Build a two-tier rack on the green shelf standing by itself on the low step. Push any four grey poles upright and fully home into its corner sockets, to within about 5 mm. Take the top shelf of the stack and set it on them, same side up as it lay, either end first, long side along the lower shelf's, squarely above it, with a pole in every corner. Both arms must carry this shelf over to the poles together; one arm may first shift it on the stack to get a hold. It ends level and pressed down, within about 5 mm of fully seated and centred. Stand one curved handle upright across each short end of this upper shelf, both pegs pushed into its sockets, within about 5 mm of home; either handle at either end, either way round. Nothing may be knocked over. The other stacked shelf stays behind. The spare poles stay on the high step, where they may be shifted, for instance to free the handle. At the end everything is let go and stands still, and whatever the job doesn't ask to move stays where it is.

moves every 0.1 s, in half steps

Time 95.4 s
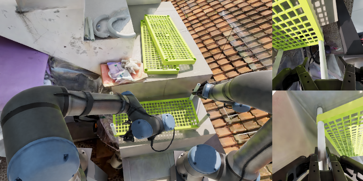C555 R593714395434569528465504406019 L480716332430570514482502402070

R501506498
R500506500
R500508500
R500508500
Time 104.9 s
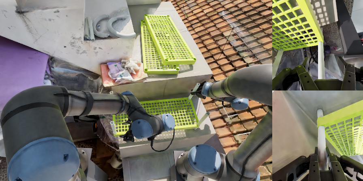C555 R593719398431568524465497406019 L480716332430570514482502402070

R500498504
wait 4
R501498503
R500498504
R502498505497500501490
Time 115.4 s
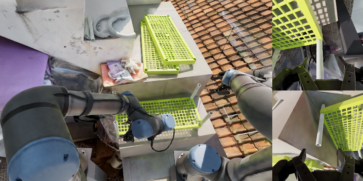C555 R609688391434568532469514406075 L480716332430570514482502402070

R510488528505498498500
R521478559512496495500
R534466590520494492500
R544456618526492489500
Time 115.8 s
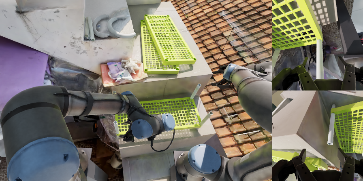C555 R613683402436568536472523407075 L480716332430570514482502402070

R551444644532490487500
R554438664535490485500
R555434678540488485500
R555432687543486482500
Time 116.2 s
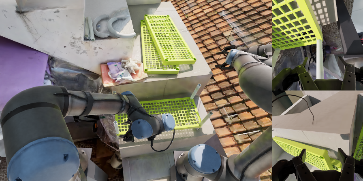C555 R623672432440564547482546413075 L480716332430570514482502402070

R551432694546484481500
R547432694547484479500
R540434690549484480500
R532436684550484479500
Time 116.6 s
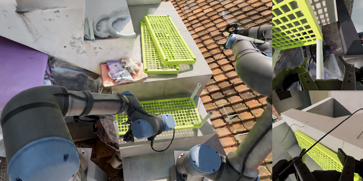C555 R631661463442557558495569427075 L480716332430570514482502402070

R522442672550484479500
R515448660548484478500
R508454644547486479500
R501462627544486480500
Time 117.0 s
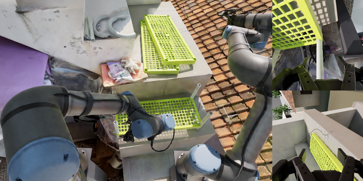C555 R634650493443545568512587452075 L480716332430570514482502402070

R494468610542488481500
R491474590539488482500
R488480575535490485500
R485486558530490486500
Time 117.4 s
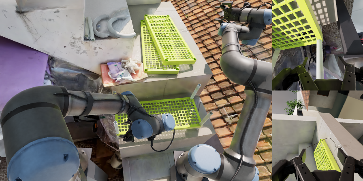C555 R633645512442533574526594479075 L480716332430570514482502402070

R487490543523492490500
R490496528518494491500
R493498517512496495500
R496502507
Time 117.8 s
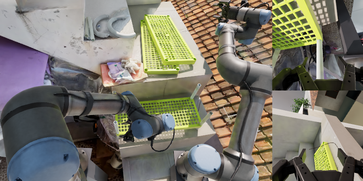C555 R631644517441528576531594490075 L480716332430570514482502402070

hold
hold
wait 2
L508496511506502501500
L528482542521502502500
